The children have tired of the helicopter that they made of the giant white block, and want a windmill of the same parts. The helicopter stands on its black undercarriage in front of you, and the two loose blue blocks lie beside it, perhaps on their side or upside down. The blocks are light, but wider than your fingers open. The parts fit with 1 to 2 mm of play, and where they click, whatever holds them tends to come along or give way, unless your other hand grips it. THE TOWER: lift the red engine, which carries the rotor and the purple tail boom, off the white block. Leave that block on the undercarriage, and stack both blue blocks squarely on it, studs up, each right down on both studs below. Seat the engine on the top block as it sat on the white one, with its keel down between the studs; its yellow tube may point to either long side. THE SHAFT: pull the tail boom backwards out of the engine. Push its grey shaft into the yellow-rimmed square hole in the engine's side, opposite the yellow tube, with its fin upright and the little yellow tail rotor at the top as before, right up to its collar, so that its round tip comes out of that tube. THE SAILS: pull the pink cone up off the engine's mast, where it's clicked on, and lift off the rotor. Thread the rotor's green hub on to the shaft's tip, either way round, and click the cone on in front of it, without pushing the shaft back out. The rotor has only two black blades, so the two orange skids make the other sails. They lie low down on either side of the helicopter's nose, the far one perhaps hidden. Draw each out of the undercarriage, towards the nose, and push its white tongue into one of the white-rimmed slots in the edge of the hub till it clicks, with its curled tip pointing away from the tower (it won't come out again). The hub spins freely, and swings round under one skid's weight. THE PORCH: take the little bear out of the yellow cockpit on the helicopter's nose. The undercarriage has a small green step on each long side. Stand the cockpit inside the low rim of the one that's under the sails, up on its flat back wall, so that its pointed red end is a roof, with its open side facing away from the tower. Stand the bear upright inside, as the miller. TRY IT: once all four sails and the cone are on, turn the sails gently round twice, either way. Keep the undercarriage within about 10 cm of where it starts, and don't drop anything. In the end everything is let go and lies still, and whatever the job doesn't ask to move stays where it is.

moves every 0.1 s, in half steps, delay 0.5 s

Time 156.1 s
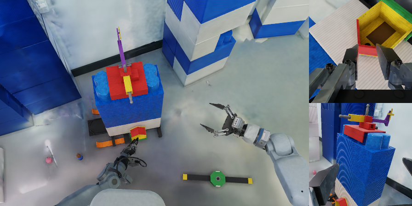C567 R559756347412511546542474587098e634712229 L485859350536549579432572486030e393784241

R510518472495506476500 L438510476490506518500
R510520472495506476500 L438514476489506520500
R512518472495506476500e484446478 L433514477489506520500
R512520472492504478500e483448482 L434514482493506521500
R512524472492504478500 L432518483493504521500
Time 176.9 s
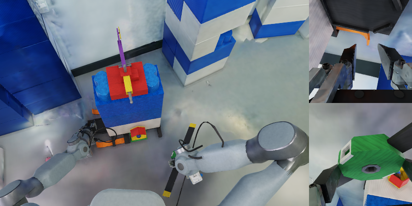C567 R539819317502596527412514456082e596677297 L421874383503571571405525479030e382771264

R483506504504498493490 L495504513
R485506505504498493490 L499500506
R485508503504498493490
R487506503504498493490e482532519
R485506503504498491490e488538518
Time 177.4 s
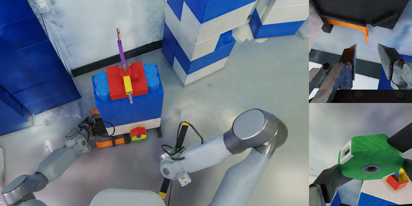C567 R534821318511594532416526452082e583681307 L420877391505569572405527481030e386773268

R483508502504498493490
R488506499
hold
hold
hold
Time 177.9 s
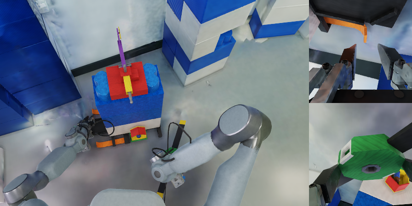C567 R531822318518592536419534452082e576685312 L419878392505569572405526481030e387773269

L500518518
L499530533
L496526528
L489522522
L493522521
L498520520
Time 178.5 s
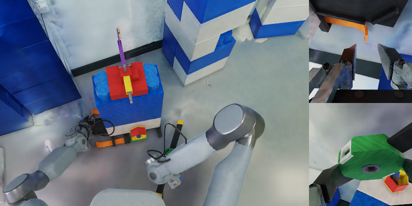C567 R529823318519591536420536451082e573688314 L420879393505569572405527482030e388774270

L494516517
L491512512
L494508507
L496508507
L498508508
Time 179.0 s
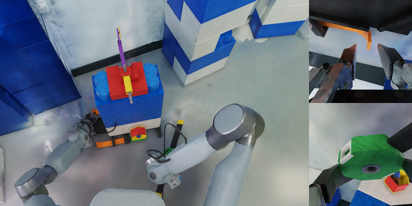C567 R529823318519591536420536452082e573688314 L421884399506569572405527482030e396776275

L500510510
L498510510
L497506505500500500470
L495502503500500500470
L496500499500500502480
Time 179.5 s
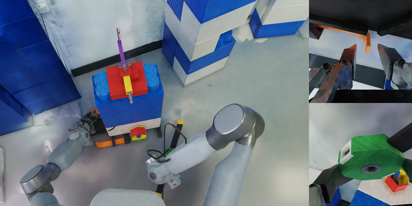C567 R529823318519591536420536452082e573688314 L420887402505569572405527481030e400777278

hold
hold
hold
hold
hold
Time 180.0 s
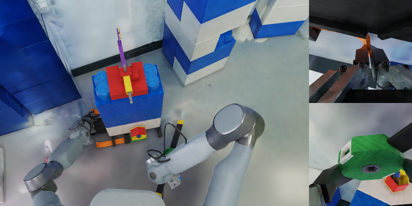C567 R529823318519591536420536452082e573688314 L420888403505569572405526481005e402778280

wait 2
L496496499499500504496
L492490498498500508496
L480490496499500506496
L468492495499500504496
L455498490
L451500489
L443500488
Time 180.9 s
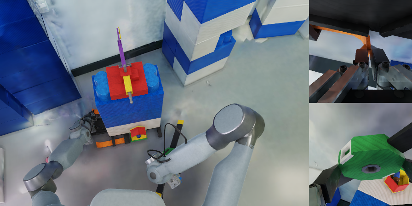C567 R529823318519591536420536452082e573688314 L420887403503570571405523481005e401777280

L437500488
L455502492
L462502494
L466500495
L457500493
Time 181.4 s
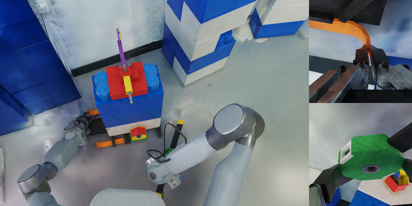C567 R529823318519591536420536452082e573688314 L410886401503570571404522482005e396775278

L464500494
L476500497
L478500497
L476500497
L476500497
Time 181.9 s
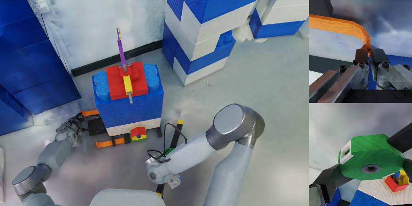C567 R529823318519591536420536452082e573688314 L400886399502570571404521482005e393774276

L480498498
L478498497
L482498498
L488500499
L494500501
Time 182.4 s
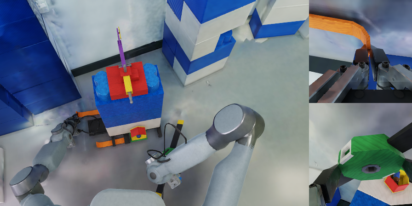C567 R529823318519591536420536452082e573688314 L396886398502570571404521482005e391773276

L496500501
hold
hold
hold
hold
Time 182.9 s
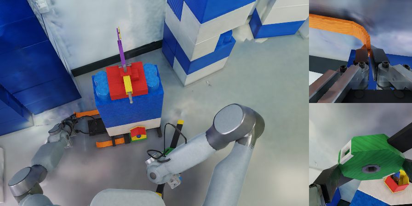C567 R529823318519591536420536452082e573688314 L394886397502570571404521482005e390773275

hold
L485472484504500499496
L472446467507502497496
L463428443510504494496
L477420434510506490496
L499428418504510489496
L511432412503512488496
L526450418501514488496
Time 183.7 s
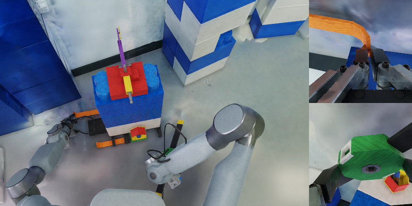C567 R529823318519591536420536452082e573688314 L390881394502569573404523482005e385769270

L533468425498512489496
L535474432496512489496
L541478435494512489496
L542482437494510490496
L550486437494512490496
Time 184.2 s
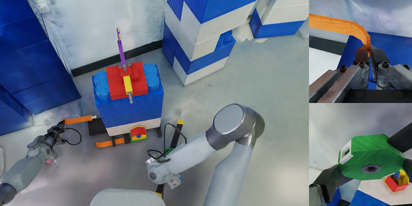C567 R529823318519591536420536452082e573688314 L387863374515564575406533490005e366753253

L533492460497508493496
L535496462497506493496
L549496455494508490496
L559496443492510488496
L539496463495506493496
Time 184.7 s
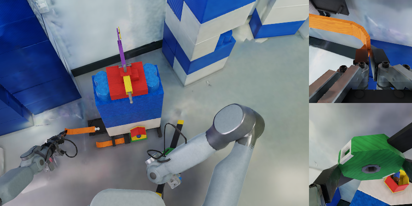C567 R529823318519591536420536452082e573688314 L396859360526565571409540497005e360743247

L542498466497506493496
L555496465496508491496
L567498453494510489496
L544498469495506493496
L545498473497504493496
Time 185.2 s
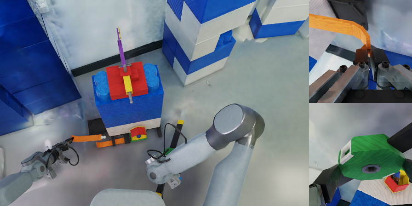C567 R529823318519591536420536452082e573688314 L406857351535565567412547500005e358739245

L557496471498506491496
L571496464496508489496
L548498476498506491496
L549496480498504491496
L562496479498504491496
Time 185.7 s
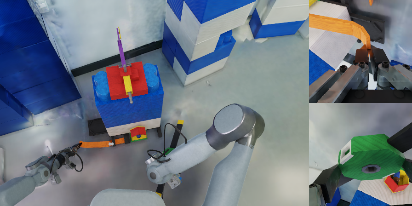C567 R529823318519591536420536452082e573688314 L417856344543564564415553504005e358738244

L579492474498506489496
L551496482499504494496
L548494488499504494496
L560492488502506492496
L579488484502506490496
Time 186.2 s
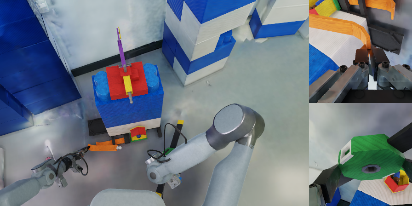C567 R529823318519591536420536452082e573688314 L431855339551561561420560506005e359740244

L552492489501504494496
L550490495501506494496
L560488499503506495496
L579484497504506493496
L552488495501504496496
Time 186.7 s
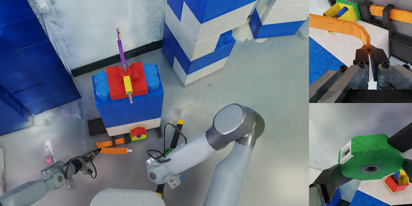C567 R529823318519591536420536452082e573688314 L446853336557557559425565510005e360745244

L549488498500506498496
L557488502502508498496e515528499
L567484500503510497496e518532500
L549486502502506498496
L536490504502506500496
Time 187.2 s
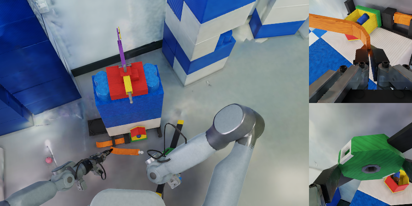C567 R529823318519591536420536452082e573688314 L461850336562553557429569514005e364751245

L534490503502508502496
L529492500502506502496
L525494499500504500496
L521496496500504502496
L518496500500504502496
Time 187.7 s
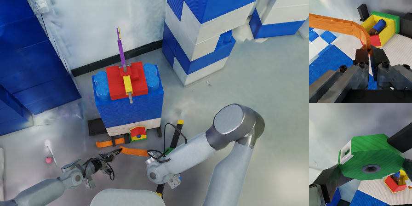C567 R529823318519591536420536452082e573688314 L472847336566552554430569519005e366756245

L519496498500504500496
L518498500500504500496
L515498497500504502496
L508498500
L505500497
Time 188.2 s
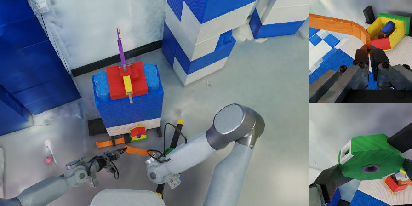C567 R529823318519591536420536452082e573688314 L478846337567553552430568522005e368758247

L503502497
L501502496
hold
hold
hold
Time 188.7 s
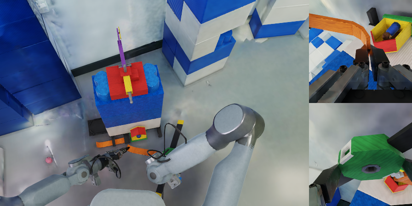C567 R529823318519591536420536452082e573688314 L480846337568553551430568523005e368759248

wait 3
L504496499
L509492498
L515488497
L519488496
L522486494
L522486492
L522486492
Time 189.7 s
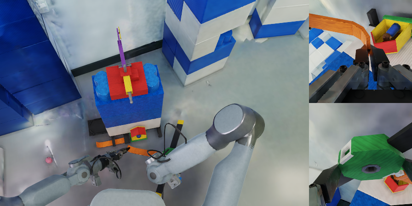C567 R529823318519591536420536452082e573688314 L481845336568553550430568523005e369759248

L524486493
L522488494
L520488494
L518490494
L513492495
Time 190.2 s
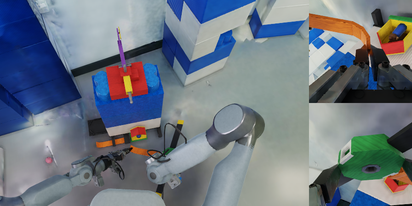C567 R529823318519591536420536452082e573688314 L485842335568554550430567523005e369760248

L509494498
L504496499
L504498499
L504498499
L504498499
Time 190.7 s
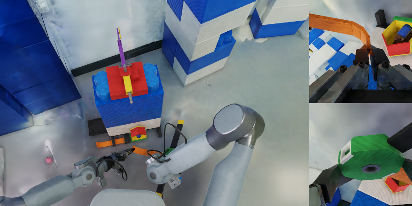C567 R529823318519591536420536452082e573688314 L488841334568554550430567523005e370761248

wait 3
L502498500502500498526
L502498500502500498526
L500502498500500500521
L492506500500500502506
L494504501
L494502501
L496502501
L478488487
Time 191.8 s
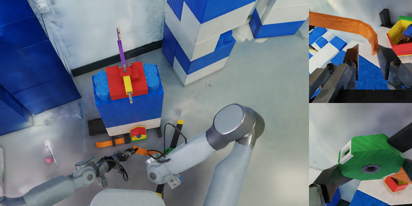C567 R529823318519591536420536451082e573688314 L489840334569552551431568524029e370761248

L461474473
L450466467497496495500
Re523520497 L452466467494492490500
Re527522498 L460486479491484486500
R497502497 L469502493488480479500
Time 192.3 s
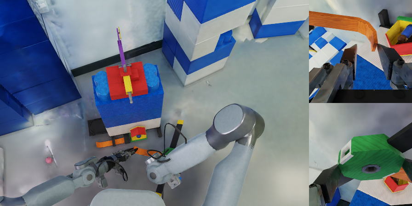C567 R529823318519591536420536451082e574689314 L487840333568553551430568524029e368759247

L475516501487478477500
L469524510487476477500
L476524509485474474500
L474526509485474476500
Re515512497 L474524509485476476500
